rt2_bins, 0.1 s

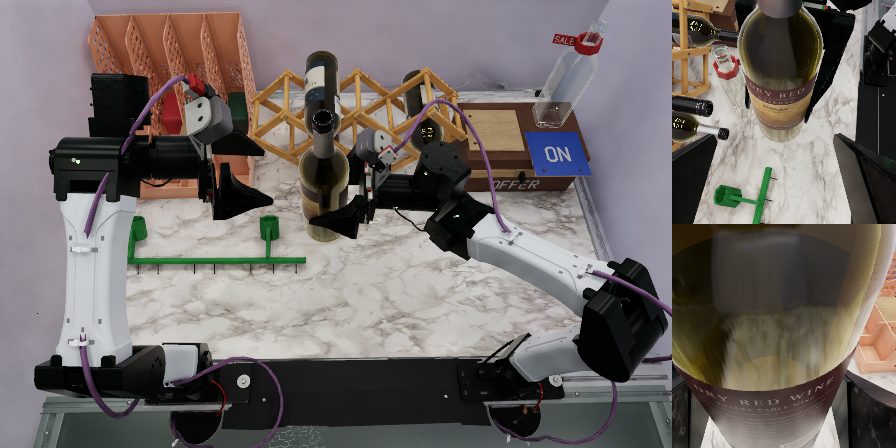R 235 66 303, 5 100 4, 100 -5 0, 74. L 219 145 399, 20 -94 -26, -98 -21 0, 86. Camera -170 42 941, 49 -1 -87, -1 -100 0

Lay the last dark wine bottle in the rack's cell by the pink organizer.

0 128 128 128 128 128 128 158 128 128 128 128 128 128 1
